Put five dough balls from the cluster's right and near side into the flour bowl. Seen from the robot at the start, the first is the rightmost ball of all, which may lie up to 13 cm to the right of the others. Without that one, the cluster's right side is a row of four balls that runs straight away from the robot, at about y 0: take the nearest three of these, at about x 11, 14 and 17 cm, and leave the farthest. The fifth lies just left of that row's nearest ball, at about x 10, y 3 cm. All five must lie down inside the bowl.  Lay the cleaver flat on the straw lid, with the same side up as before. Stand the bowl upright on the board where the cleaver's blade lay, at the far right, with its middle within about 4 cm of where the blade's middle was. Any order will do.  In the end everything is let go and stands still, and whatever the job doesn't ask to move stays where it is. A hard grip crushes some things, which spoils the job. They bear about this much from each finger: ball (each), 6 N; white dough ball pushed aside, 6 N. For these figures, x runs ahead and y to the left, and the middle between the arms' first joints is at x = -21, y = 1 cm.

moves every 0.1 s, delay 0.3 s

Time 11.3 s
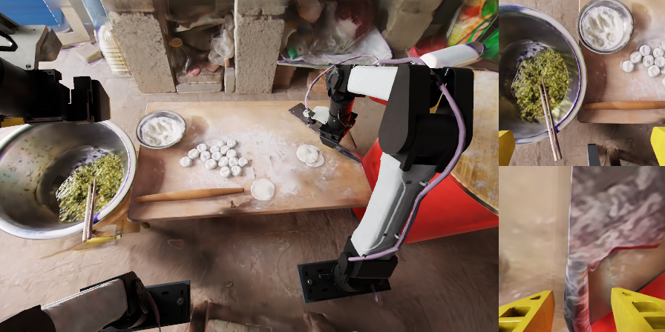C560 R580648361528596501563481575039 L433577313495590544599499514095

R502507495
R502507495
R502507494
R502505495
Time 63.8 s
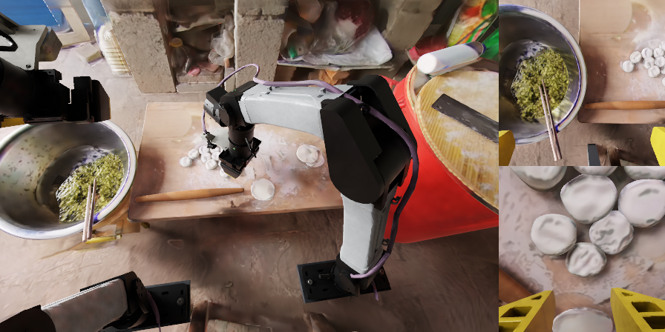C560 R502645330500600499553501585038 L433577313495590544599499514095

R500508500
R499514501
R499518502
R498520502
R498522502
R499523501
R500525500
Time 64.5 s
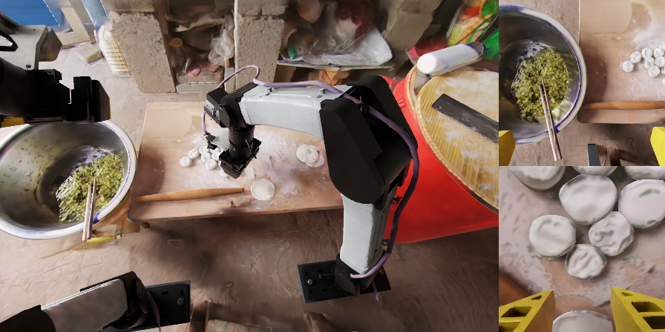C560 R502645331500600499553501585038 L433577313495590544599499514095

R500522500
R498521501
R497520502
R497518502
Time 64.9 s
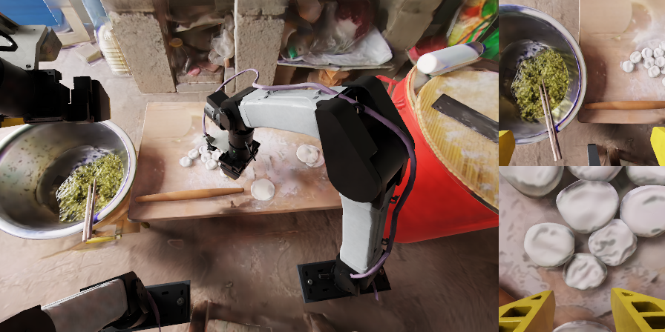C560 R502648331499600500553500585038 L433577313495590544599499514095

R498516501
R498513501
R497511502
R498512501
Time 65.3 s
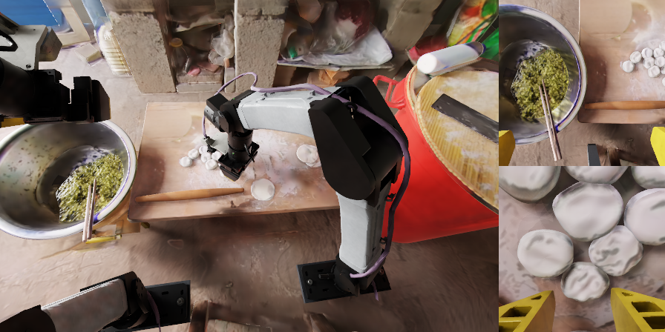C560 R502650331500600499553501585038 L433577313495590544599499514095

R498512501
R498510501
R498505501
R498502502
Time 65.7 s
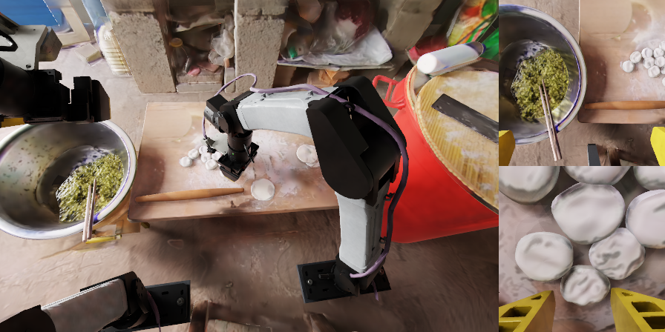C560 R502652331500600499553501585038 L433577313495590544599499514095

R498502501
R499502501
hold
hold
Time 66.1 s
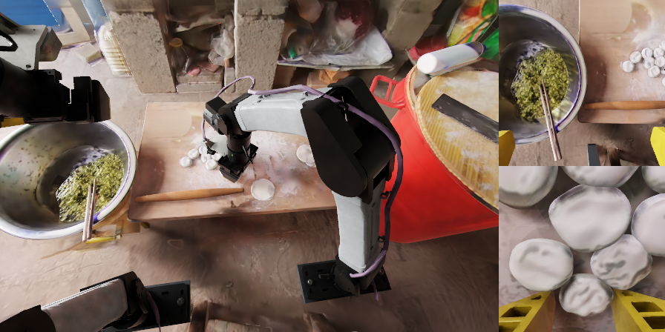C560 R501653331501600499553501585038 L433577313495590544599499514095

R500501500499500500487
R500501500499500500487
R501502499499500500493
R502501499
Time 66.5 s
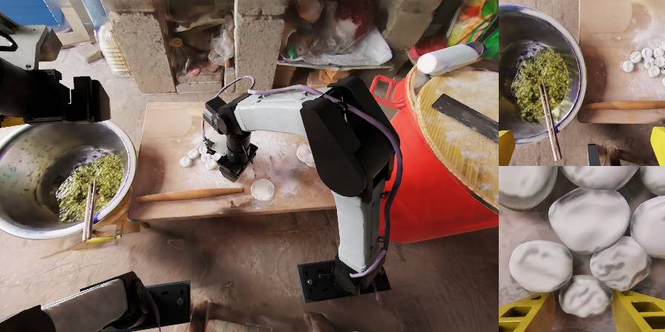C560 R501653332500600499553501585035 L433577313495590544599499514095

R502501499
R502501499
R502494499
R502487499
R501477499
R501466499
R501469499
R502475498
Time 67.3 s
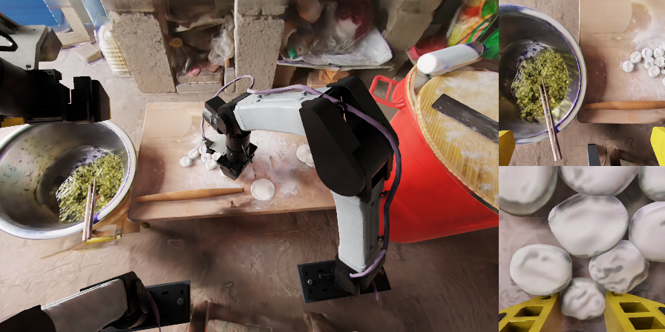C560 R501653332501600499553501585026 L433577313495590544599499514095

R503480497
R502480498
R500480500
R500480500502500502500
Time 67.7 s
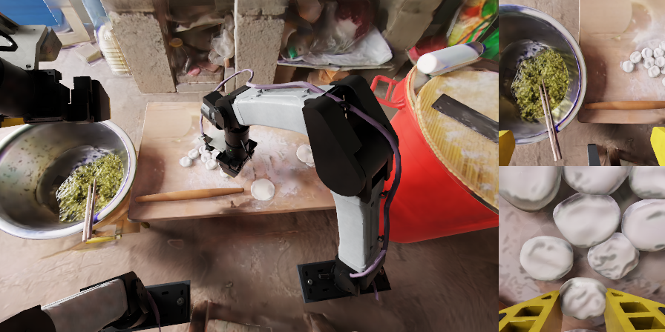C560 R501650332502600497553501585026 L433577313495590544599499514095

R499481501503500503500
R498485502503500503500
R498493501
hold
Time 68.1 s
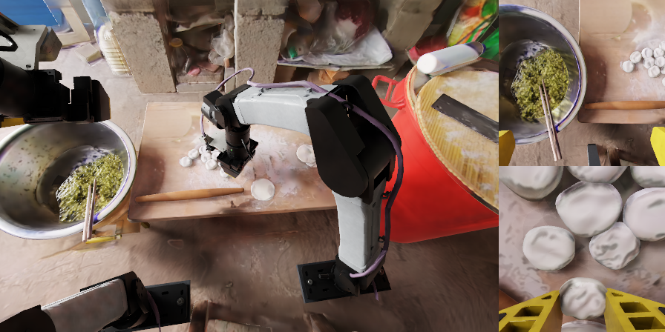C560 R502647331502600497553502585026 L433577313495590544599499514095

R500503499
R501503500
R501503500
R500503499
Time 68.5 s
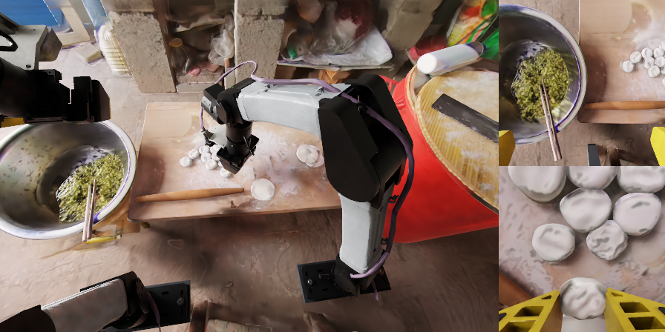C560 R501644332500600499553501585026 L433577313495590544599499514095

R500503499
R500503499
R501503500
R500503500
R500503499
R500503499
R500503500
R501503500
R501503499
R500503499
R501503499
R501502499
R511496509500503499500
R520490518500505499500
R521488520501505500500
R525483526502506500500
R525479528503505501500
R527475531503505501500
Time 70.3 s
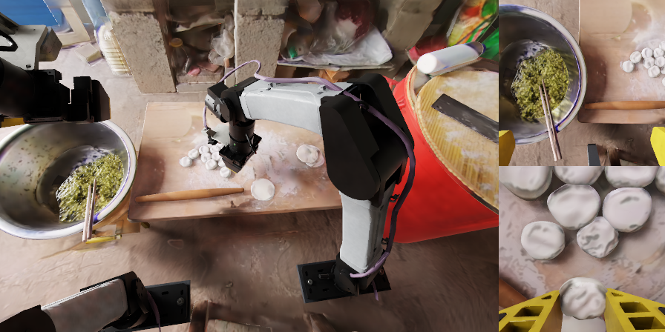C560 R504644334500600499556501583026 L433577313495590544599499514095

R520478524503504501500
R522481523503504500500
R524484523502504500500
R528483529503505500500
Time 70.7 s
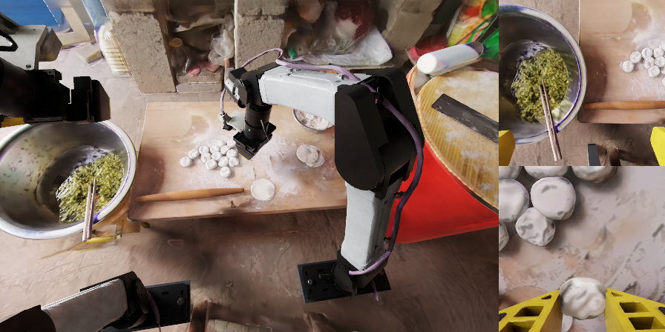C560 R512640343499600500562500578026 L433577313495590544599499514095

R523486525503504500500
R525490525502505500500
R526493524502505499500
R529493530502506500500
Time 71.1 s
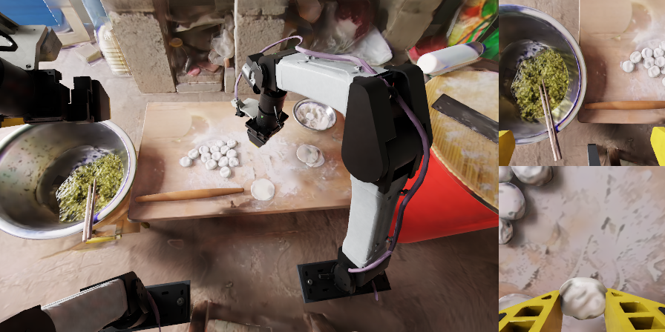C560 R520636351498600503568499574026 L433577313495590544599499514095

R523493524502504500500
R524493525503505500500
R524494525502505500500
R528494530503506500500
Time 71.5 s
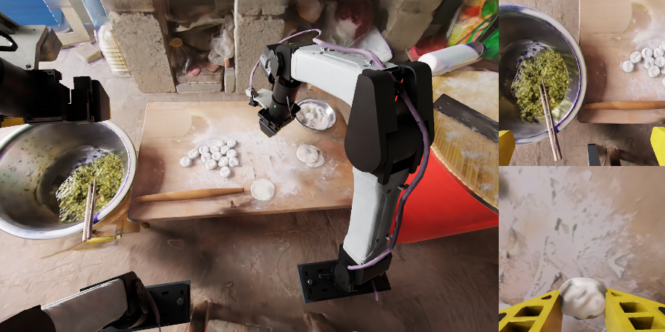C560 R528636359498600504573499568026 L433577313495590544599499514095

R522494524503504500500
R525494524502505500500
R525493526502505500500
R529493532503506500500
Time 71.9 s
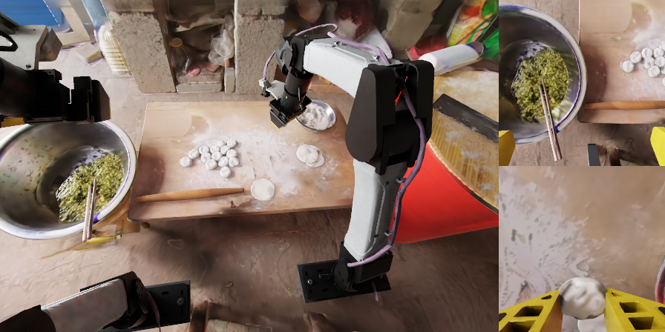C560 R536636367497600507578498563026 L433577313495590544599499514095

R522495523502505500500
R525496521501505500500
R526496523501506500500
R529496529502506500500
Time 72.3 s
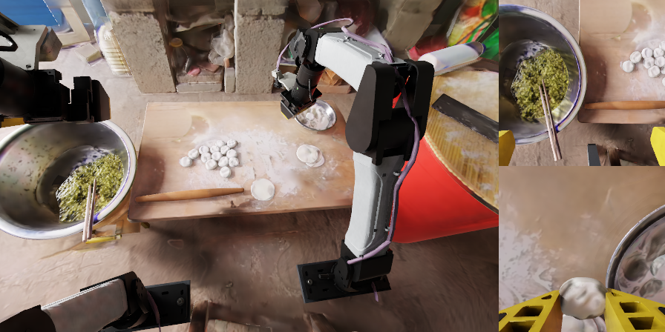C560 R544635376497600509582497557026 L433577313495590544599499514095

R521497520502505500500
R519504514501503500500
R513510509500502500500
R511513513
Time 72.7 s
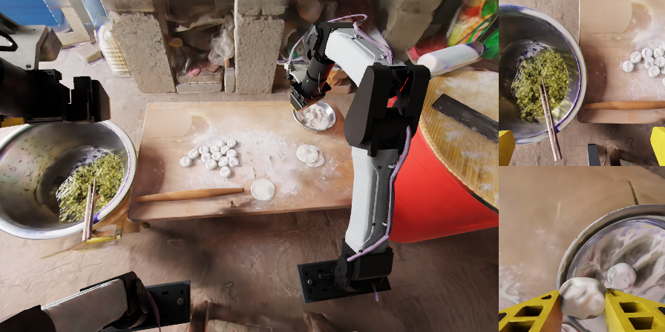C560 R552635384498599512586496550026 L433577313495590544599499514095

R509511513
R507508512
R507504511503500501500
R505503510504500501500
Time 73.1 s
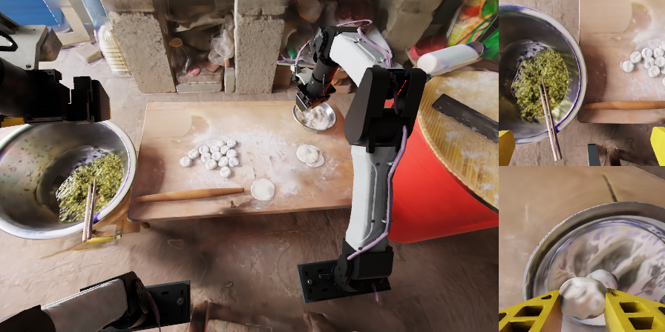C560 R557640386498600509588497548026 L433577313495590544599499514095

R503504509503500501500
R503507507
R503509505
R504510505
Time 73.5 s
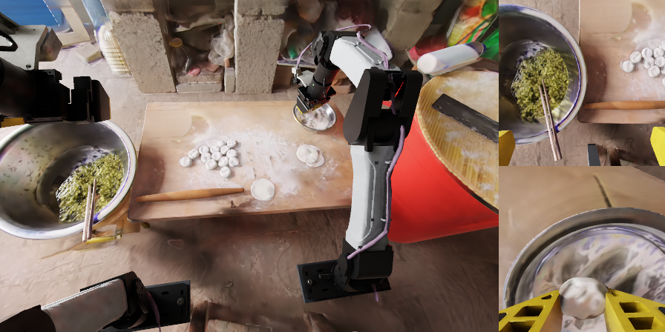C560 R559643388498599510588497547026 L433577313495590544599499514095

R504508504
R503506503
R503503502
R503502502
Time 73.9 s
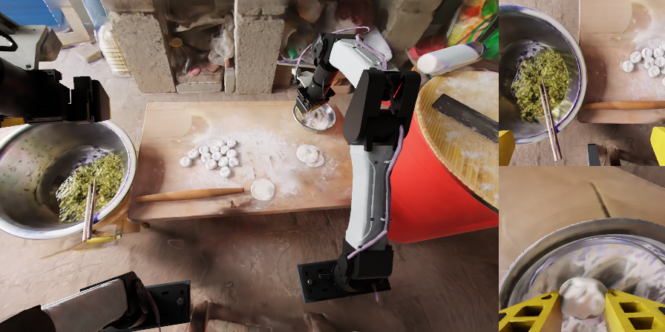C560 R559645389498599511588497547026 L433577313495590544599499514095

R502501501
R502501501
R502501501
hold
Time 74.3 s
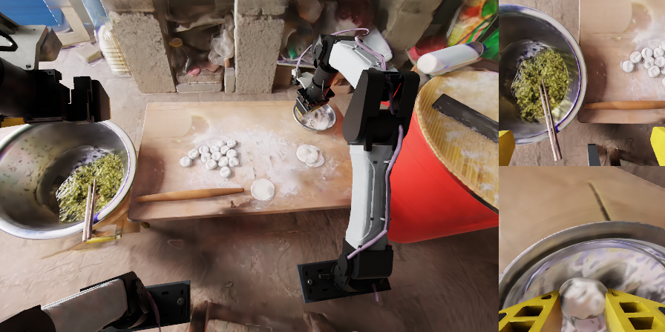C560 R559646390498599511588497547026 L433577313495590544599499514095

hold
hold
hold
hold
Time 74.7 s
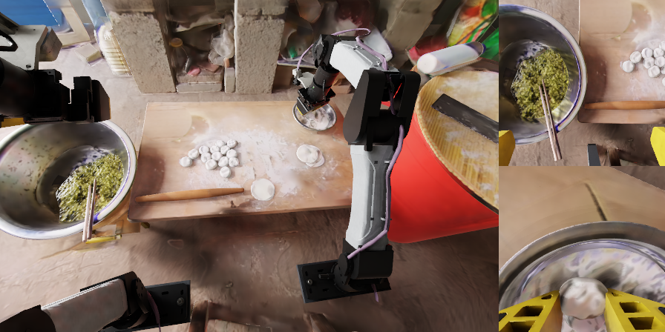C560 R560646390498599511588497547026 L433577313495590544599499514095

R499500502
R498500504
R498499504500500500506
R498496504501500499506
R498493502
R498493502
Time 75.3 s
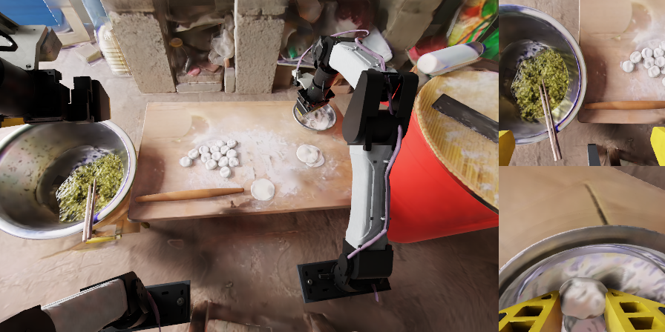C560 R560647390497599511588497547027 L433577313495590544599499514095

R499492502
R499492502
R500475502
R501459500
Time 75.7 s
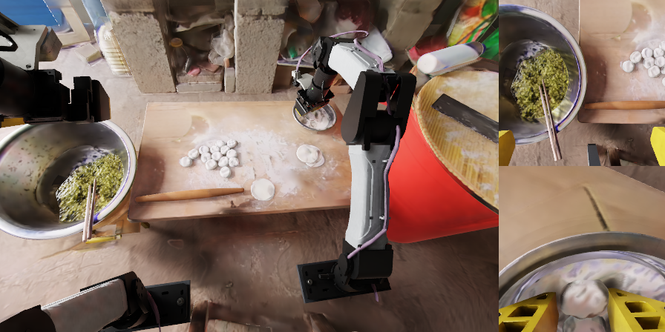C560 R560648391497599511588497547032 L433577313495590544599499514095

R491459490500502500500
R481469476497503500500
R475483465494504499500
R468482465497504499500
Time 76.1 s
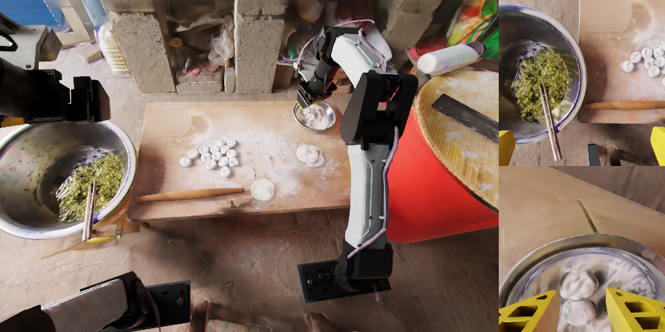C560 R559639393497599515588495547032 L433577313495590544599499514095

R466480469501506500500
R466480472503507500500
R475482483505507500500
R475486484505507500507
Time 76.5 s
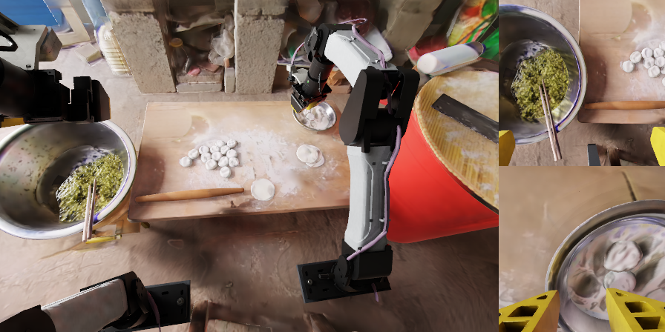C560 R552638383498600505589499546032 L433577313495590544599499514095

R475490481504508500507
R471490475503508500500
R474488481504507500500
R473487481505507501500
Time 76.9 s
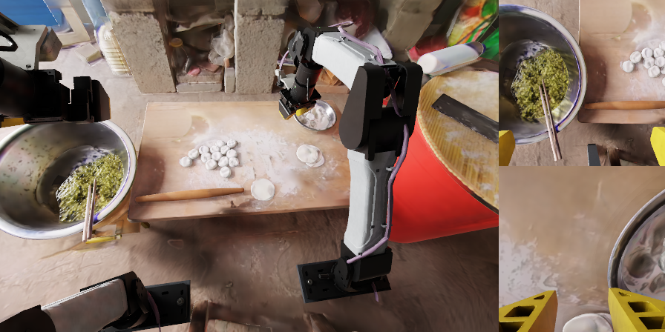C560 R542637374498600503590500543037 L433577313495590544599499514095

R473489480505508501500
R471491475503509500500
R475490481504508500500
R474491481504508501500
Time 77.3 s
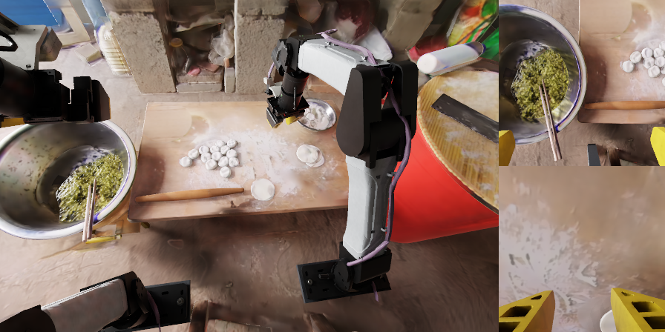C560 R533639366499600501592500539038 L433577313495590544599499514095

R475492478503509501500
R472492474503509501500
R475491479503507501500
R474491478503507501500
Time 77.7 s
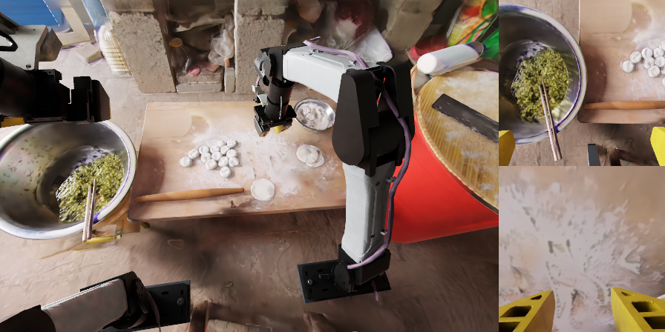C560 R525640358500600500594500534038 L433577313495590544599499514095

R474492478503509501500
R471494473502509501500
R475492478502508501500
R475493477503507502500
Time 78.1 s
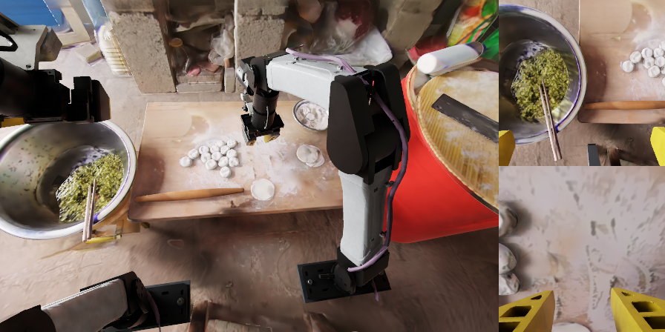C560 R516641350501600498595500530038 L433577313495590544599499514095

R475495476502508502500
R473496474502508502500
R474495477502506502500
R478496481502505502500
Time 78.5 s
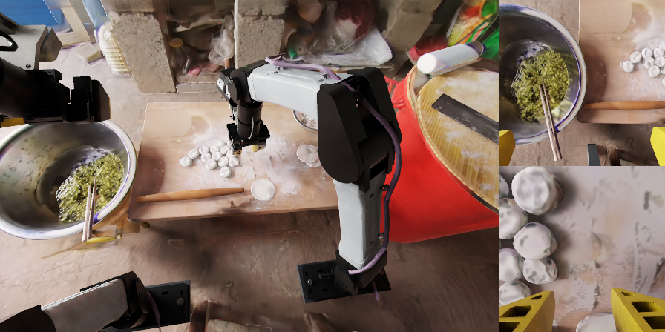C560 R507643342502600497597499525038 L433577313495590544599499514095

R485497485502505502500
R488499487502505502500
R490499488502504502500
R490498490502503502500
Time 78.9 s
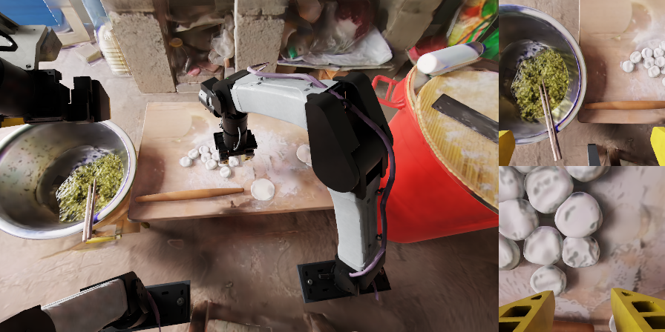C560 R499644335501600497597499522038 L433577313495590544599499514095

R491497492502502502500
R492496492
R493497492
R493498491
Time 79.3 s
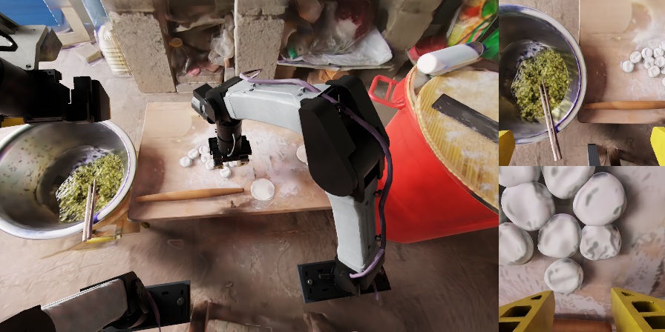C560 R496645332501600497598500520038 L433577313495590544599499514095

R495498492
R497498494
R499498495
R500498496
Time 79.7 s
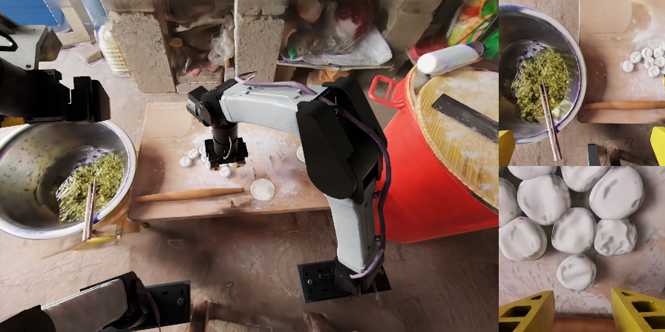C560 R494645331500600498598500520038 L433577313495590544599499514095

R500498496
R500497496
R500496497
R499494499
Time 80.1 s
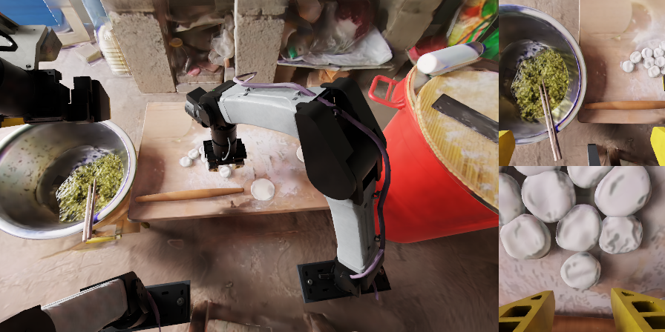C560 R493646330500600498598500519038 L433577313495590544599499514095

R499493501
R499493502
R499496501
hold
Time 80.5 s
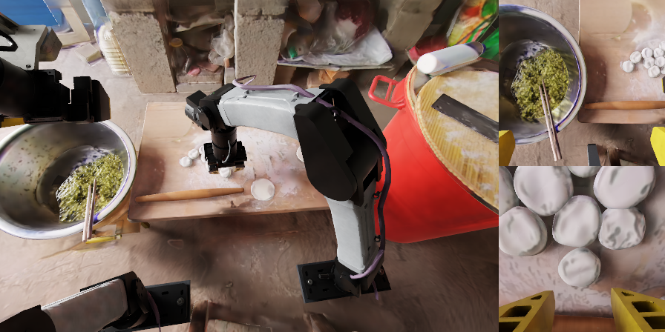C560 R494646329501600498598500519038 L433577313495590544599499514095

hold
hold
R500508501
R500514502
